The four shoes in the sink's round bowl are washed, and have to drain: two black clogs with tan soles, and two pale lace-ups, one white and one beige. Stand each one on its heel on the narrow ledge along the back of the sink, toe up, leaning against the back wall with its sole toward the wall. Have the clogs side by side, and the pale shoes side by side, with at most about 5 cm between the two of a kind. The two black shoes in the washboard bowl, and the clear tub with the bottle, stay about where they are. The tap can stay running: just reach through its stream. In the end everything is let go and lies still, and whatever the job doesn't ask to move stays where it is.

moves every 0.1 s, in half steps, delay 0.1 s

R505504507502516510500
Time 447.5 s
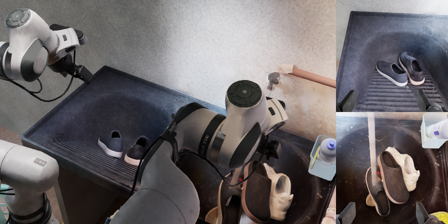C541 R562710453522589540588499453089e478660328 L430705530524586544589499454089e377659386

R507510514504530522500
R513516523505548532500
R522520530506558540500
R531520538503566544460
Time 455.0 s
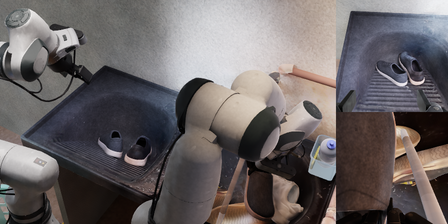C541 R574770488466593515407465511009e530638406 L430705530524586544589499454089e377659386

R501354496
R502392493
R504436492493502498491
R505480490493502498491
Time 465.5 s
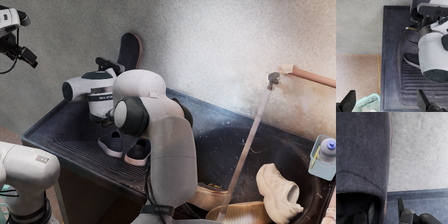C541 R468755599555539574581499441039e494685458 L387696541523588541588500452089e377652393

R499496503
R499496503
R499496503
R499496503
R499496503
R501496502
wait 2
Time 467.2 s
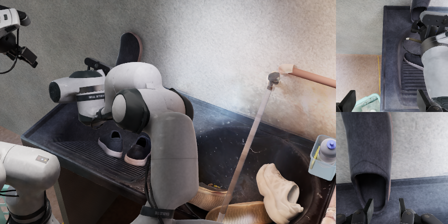C541 R460749582550549572580504441052e498669450 L387696541523588541588500452089e377652393

R639502317455512540537
R639514310452512539527
R632520307452510537517
R621526307451510535508
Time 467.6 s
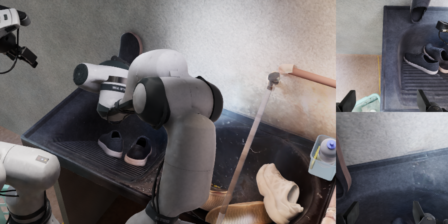C541 R479750563539573556575510435089e511651436 L387696541523588541588500452089e377652393

R617528308453512534500
R614534311452512532500
R611538314452512532500
R609544320452512532500
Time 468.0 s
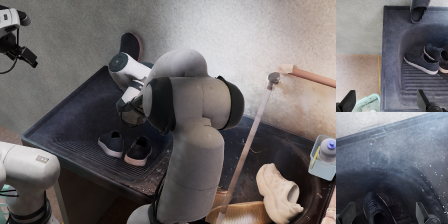C541 R497755541525590535568509428089e517641421 L387696541523588541588500452089e377652393

R605548323453512530500
R602552326453512530500
R599556329453512530500
R593560334453512530500
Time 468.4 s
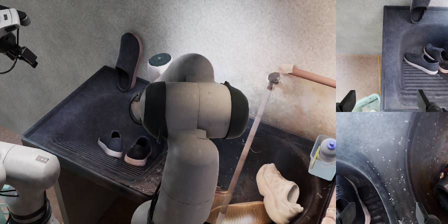C541 R514761521510599513561504421089e517636411 L387696541523588541588500452089e377652393

R588562338452512531500
R576560353455510529500
R564556366457508528500
R545552385463508526500
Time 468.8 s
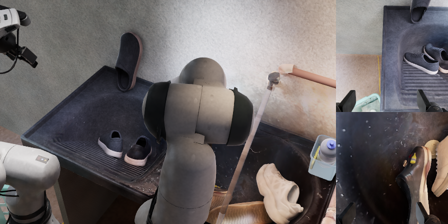C541 R531769501499600493556495417089e520636408 L387696541523588541588500452089e377652393

R528548402465506528500
R504534430474504522500
R488518455483502519500
R476506475488500515500
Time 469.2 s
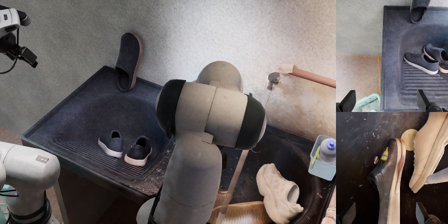C541 R537776491492598482553490416089e525637409 L387696541523588541588500452089e377652393

R472498482491498512500
R472494482491498510500
R472496482491498510500
R476496487493500509500
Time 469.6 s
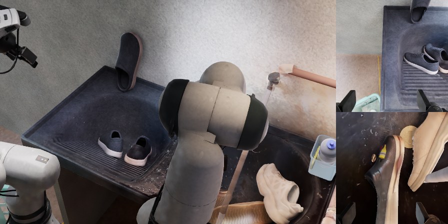C541 R536776490490597480554489416089e526637410 L387696541523588541588500452089e377652393

R484498491496500506500
R492500495
hold
hold
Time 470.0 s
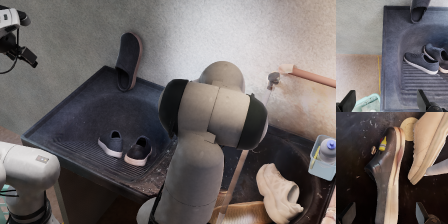C541 R534775489487597478554489417089e526637410 L387696541523588541588500452089e377652393

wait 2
R498530494
R495558487
R495564487499500498500
R496584482
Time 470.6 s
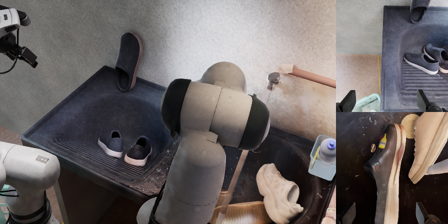C541 R532779488485596477555489417089e528639411 L387696541523588541588500452089e377652393

R498596482
R500576487502500493500
R498568488502500493500
R499558492502500493500
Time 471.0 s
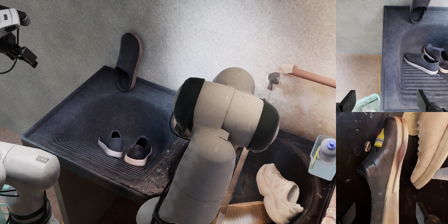C541 R531789485484596477555489417089e534642415 L387696541523588541588500452089e377652393

R503542497503500490500
R506530498503500490500
R506518500503500490500
R508512499503500490500
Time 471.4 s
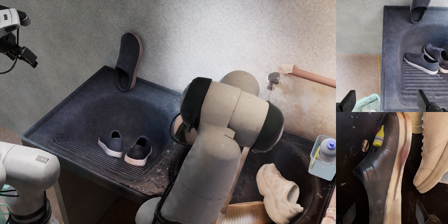C541 R531793484483596476555489417089e536644417 L387696541523588541588500452089e377652393

R509510501503500490500
R509510501503500490500
R506508498502500493460
R503506497501500496460
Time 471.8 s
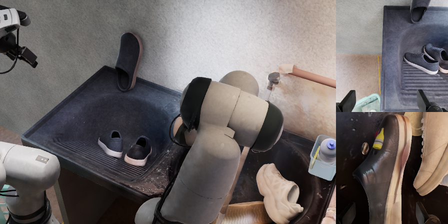C541 R531794485486596477555488417086e536644418 L387696541523588541588500452089e377652393

R503502497501500497460
R504500499501500497460
R504498499499500498460
R501496497500500500460
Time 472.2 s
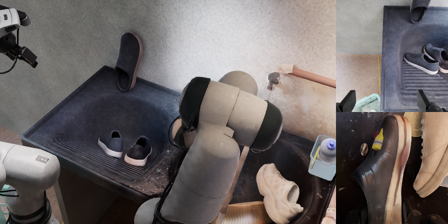C541 R532795485487597478554488417044e536644418 L387696541523588541588500452089e377652393

R501496497500500500460
R500496500500500500460
R500496500500500500460
R500496500500500500460
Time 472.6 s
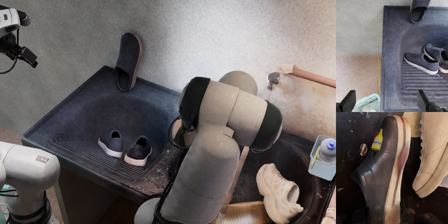C541 R532795484487597477554488417042e535644418 L387696541523588541588500452089e377652393

R500496500
hold
R500496500
hold
R500478500
R497462499
R497444499
R494432496
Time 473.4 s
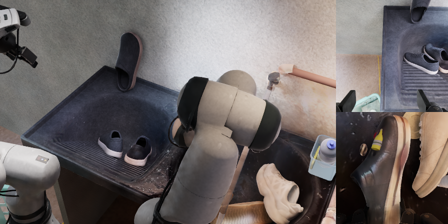C541 R532792485488597478554488416042e533642416 L387696541523588541588500452089e377652393

R495404491
R498380490
R500362489
R503352490
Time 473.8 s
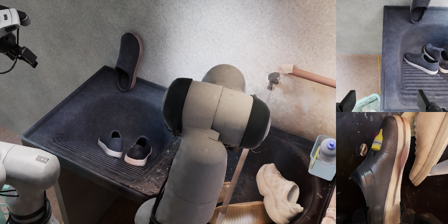C541 R532779485488597478553488416042e524637410 L387696541523588541588500452089e377652393

R502348493
R498348494
R498392494
R497434497
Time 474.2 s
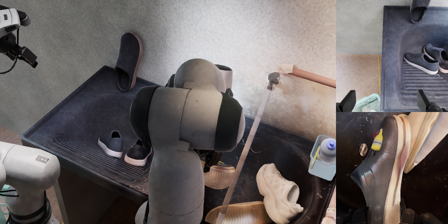C541 R532758485490597478553487416042e511633401 L387696541523588541588500452089e377652393

R497472497498498507490
R496494499497498510490
R496500499497498510490
R496500501497498510490
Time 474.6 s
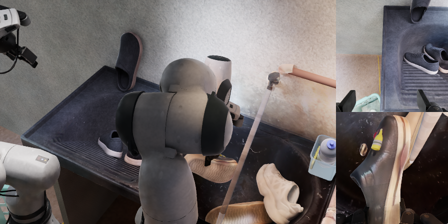C541 R532755484491597478554486417042e506632398 L387696541523588541588500452089e377652393

R497500503499500509490
R496500508500500506490
R497498510
R496498508
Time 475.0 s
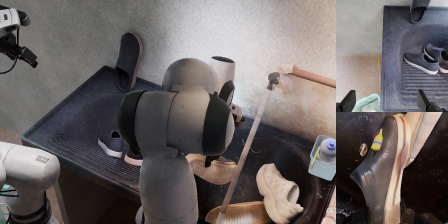C541 R532755484487597478554488417042e507632398 L387696541523588541588500452089e377652393

R496498506
hold
hold
hold
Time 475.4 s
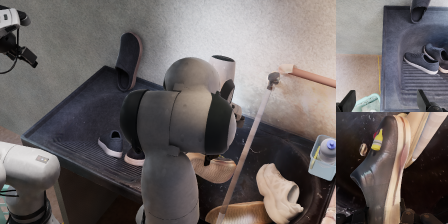C541 R531755485487597478555488417042e507632399 L387696541523588541588500452089e377652394

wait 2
R492474501510496503490 L544500492486506497500
R480448503520492508490 L586500485471510491500
R470418505532484512490 L638500475453516487500
R468396501542480510490 L671494473441518483500
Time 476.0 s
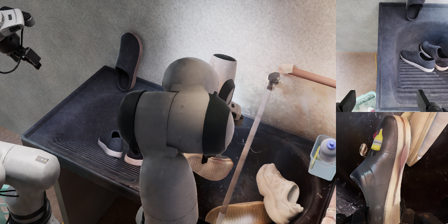C541 R528750487481597484557497418042e503632395 L395698538525591532586494449089e377649398

R466388493547478506490 L687490474432520482500
R460388489551478505490 L690488477427522482500
R457394486553476504490 L690486479425522483500
R457400486555478503490 L689484480425522483500
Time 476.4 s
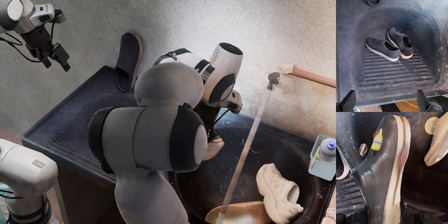C541 R522734490474597504565520426042e491633383 L422699532535594500579470447089e377640415

R457408488556478503490 L689482480426522484500
R458414490556478503490 L689480480428522484500
R459420492558480500490 L689478480428522484500
R460424495558482500490 L687476482428524484500
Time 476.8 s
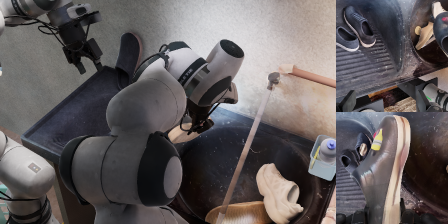C541 R514720491468591525571540442042e481637369 L450700527540585464571447453089e387633438

R465432498557484498490 L684476484428524484500
R468440499556486496490 L681476487431524485500
R474450499552488496490 L666476493438522487500
R478456499549490495490 L654476495442520487500
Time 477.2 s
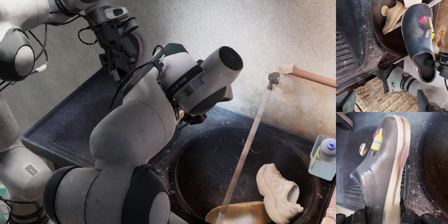C541 R507709492464582544575554461042e477642356 L477700522539564434562429468089e404633460

R485464499543492495490 L630472499451518488500
R489470498538494494490 L613470499457516488500
R497482497528498496490 L572468505473512491500
R505492496518502498490 L539468509485508493500
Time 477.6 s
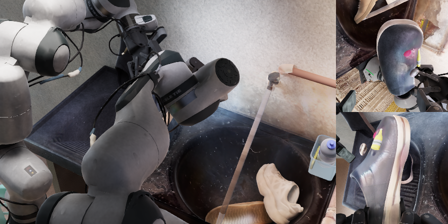C541 R503704492463574555577558474042e476646348 L495701519536546419558421481089e418639474

R511498496512502498490 L514464510493504494500
R515500499510504498490 L503460509495502493500
R515500501508504499490 L500458506497500492500
R513500502508504499490 L500462506495500493500
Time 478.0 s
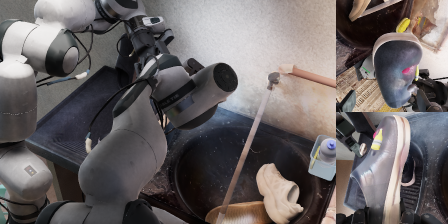C541 R503704492463573558578558476042e476648345 L497700520534544417557420481089e421642478

R511500500506502500490 L500470506498500494500
R506500498 L499484504
L501494502
hold
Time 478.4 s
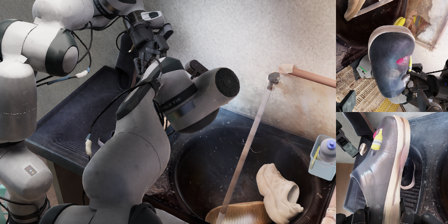C541 R504704492464571560577559477042e477648344 L497696521536543417556419482089e421642478

L502504499
L502504499
hold
hold
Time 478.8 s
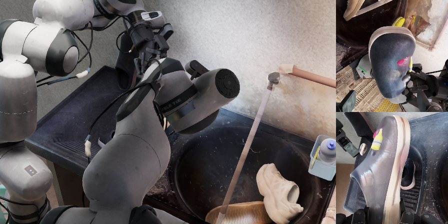C541 R504704492464571560577559477042e477648343 L497697521536542417556419482089e421642478

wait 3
L511510472
L522518449
L528524437503502501500
L530530430
L524528432
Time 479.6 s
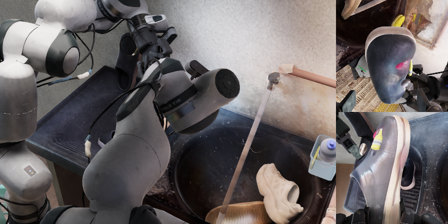C541 R504704492464571560577559477042e477648343 L501699516533542416555419481089e421641477

L514526439
L507524449504494501500
L501520457504494501500
L499518462504494501500
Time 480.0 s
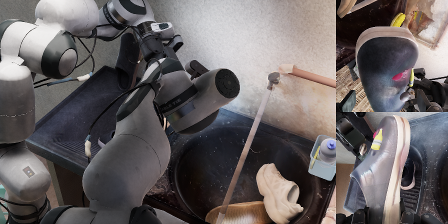C541 R504704492464571560577559477042e477648343 L504701510533542415555419481089e421640474

L500516464504494501500
L500516466
L502518465
L503518467
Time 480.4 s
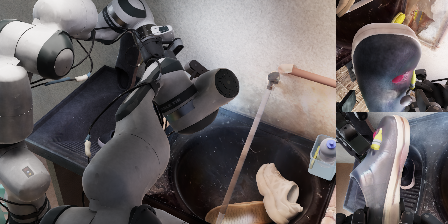C541 R504704492464571560578559477042e477648343 L504703507533542416556419482089e420639472

L502516470
L499512475
L497510480
L496508484
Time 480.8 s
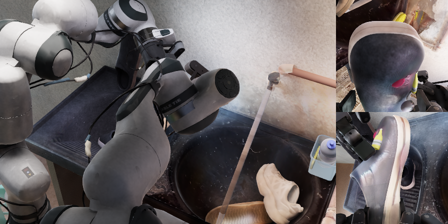C541 R504704492464571560577559477042e477648344 L505704505533542416556419482089e419638471

L496508484
L496506484
L495506487
L495506491500500500460
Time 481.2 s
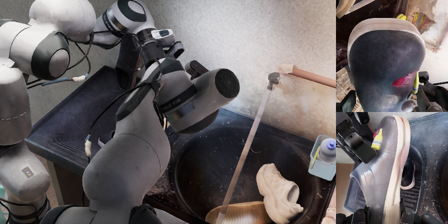C541 R504704492464571560578559477042e477648344 L505704503535543417556419481089e418637469

L497506497500502500460
L498506501501502502460
L499504504501502502460
R501496502 L499504503500502500460
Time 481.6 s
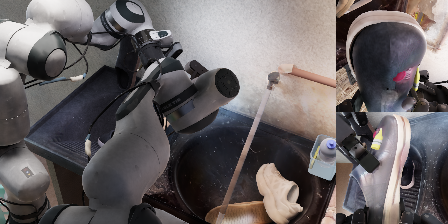C541 R504705492464572559577559476041e477648344 L505704503536544418556419482064e417637468

R501492502 L498504501498504501460
R501492502 L498504501498504501460
R501492502 L498504501498504501460
R501492502 L498504501
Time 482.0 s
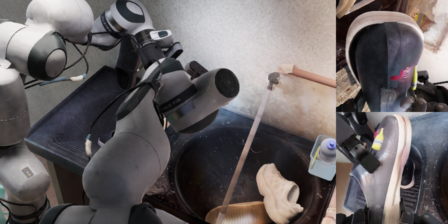C541 R504704492464572559578559476041e477648344 L505704503536544418556419481063e417637468

R501492502 L498504501
R501492502 L498504501
R501492502 L498504501
R501492502 L498504501
R501492502 L498504501
R501492502 L498504501
R501492502 L498504501
R501492502 L498504501
R501492502 L498504501
R501494502 L498504501
R501494502 L498506501
R501494502 L498506501
R501496502 L498506501
R500496500 L498508501
L497508499
L497508499
L497510499
R500498500500500500540 L497510499
R500498500500500500540 L497510499
R500498500500500500540 L497510499
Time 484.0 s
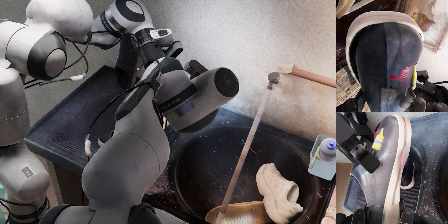C541 R504702492464571561578559477049e477648344 L505704503536544418556419481061e417637468

R499512496496500501540 L497508499498502501460
R495530491494498500530 L498502501498502501460
R494542489492498501520 L499496503499502498460
R496542489492498501511 L497488503501500497460
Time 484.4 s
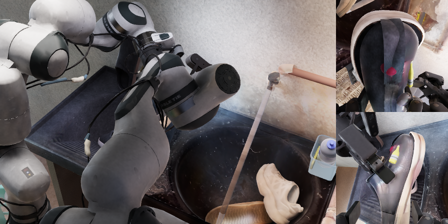C541 R505699493465570563577559478088e477648343 L505706503534543417557420482056e418637469

R494538489492498501500 L497486503501500497460
R493526494496498499500 L498486505
R494512496 L498486505
L498488505
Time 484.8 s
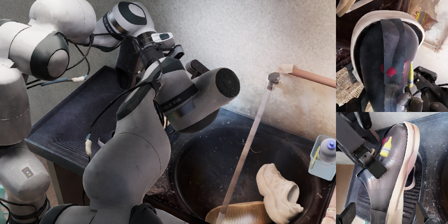C541 R504704492464572560577559476089e477648344 L505705503534543417556419481056e418637469

L497492503
R502496499 L498496501
R502496499
R502496499
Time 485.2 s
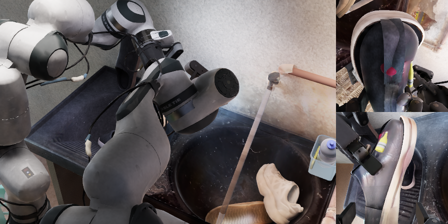C541 R504704492464572560577559476089e477648344 L504704503535543417556419481056e418637469

R502496499
R510482488
R516468475
R527448458
R537434439
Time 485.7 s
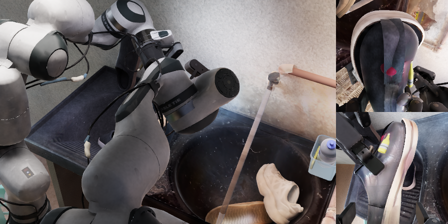C541 R504701490464571561578559478089e476650342 L504704503535543417556419481056e418637469

R553422425494502496500
R566416414492506495500
R591424400487510483500 L494514525513494502490
R614436392481514473500 L488524554528488500490
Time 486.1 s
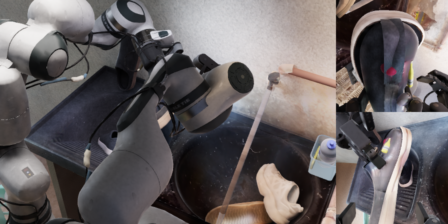C541 R512690480466572560580556478089e473655338 L504704503535544417556419481056e417637469

R627446387477518466500 L479538587547482500490
R633452385476520464500 L469540607559480498490
R635452385474520463500 L464540617564478496490
R636454382474520463500 L462540618569478496490
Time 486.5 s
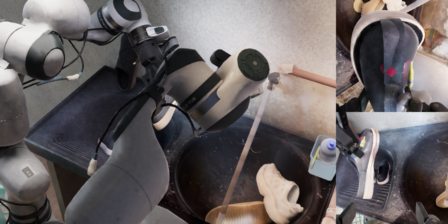C541 R531683464485582555587538468089e468659337 L502711518541562433559426468056e414636466

R635452385474518465500 L462542618569480496490
R633454385474516465500 L464544617570482498490
R623456393476514468500 L465544619568482501490
R615460400476512470500 L465546619569482502490
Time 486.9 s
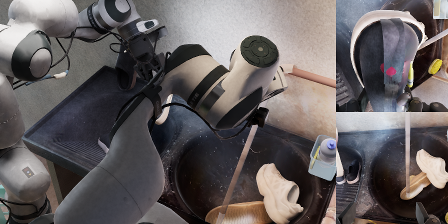C541 R549676449506588547589517457089e464660339 L497717538547580462564440452056e409633461

R599466415478510476500 L468544621570484504490
R590470425480510480500 L469542620570484504490
R564480447485506488500 L470540622570486506490
R543488465487504494500 L468540622571486508490
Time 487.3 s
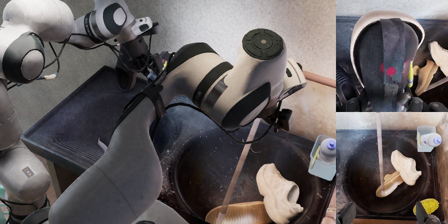C541 R560672439519589541588503453089e462659341 L493724557547588496571460442056e407633459

R526494478491504499500 L469538624569486509490
R521498482492502501500 L471536624568486511490
R519498482492502501500 L476534622562486511490
R517498483492502501500 L481534618558488513490
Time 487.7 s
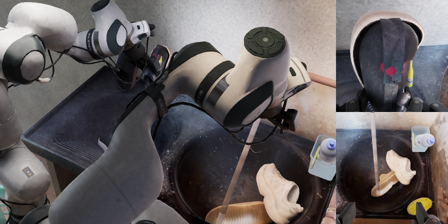C541 R562672438520590540588501453089e462659342 L488730575541586529578483439056e408633460

R516496486494502502500 L485532586544490509490
R512496491 L485532557534490507490
R507498495 L490518531520494503490
L495504517513496502490
